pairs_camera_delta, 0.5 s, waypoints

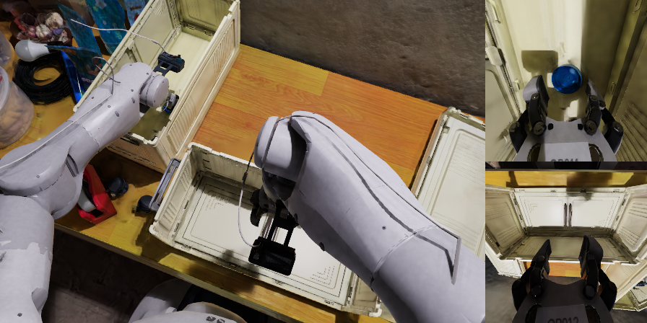R 63 113 660, -4 52 85, -94 -30 14, 55. L -215 -175 1025, 6 -1 100, 93 38 -6, 74. Camera 938, 0 -36 -93

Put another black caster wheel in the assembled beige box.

R: position x=+0 y=+0 z=+0 rotation rx=+0.0 ry=-0.1 rz=+0.0 grip=+2 | L: position x=-33 y=+33 z=-182 rotation rx=+0.2 ry=+3.7 rz=+2.9 grip=+1
